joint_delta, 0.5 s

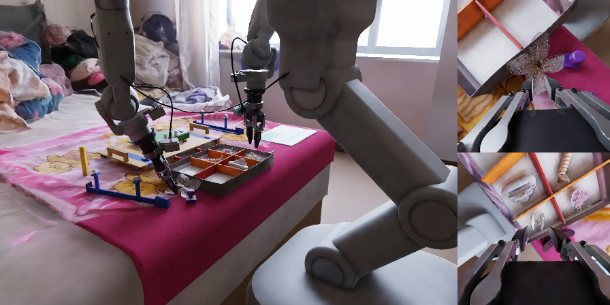R joints -149 -77 70 119 124 -26 38, 226 -34 80, 0 1 -100, 90 -44 0, 45. L joints -30 -43 130 -87 -17 -25 24, 273 295 12, -23 -33 -91, -82 58 0, 24. Camera -461 948 466, 59 -73 -33, -78 -63 0

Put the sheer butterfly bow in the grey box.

R500500500500500500500501 L470510505507451506538494
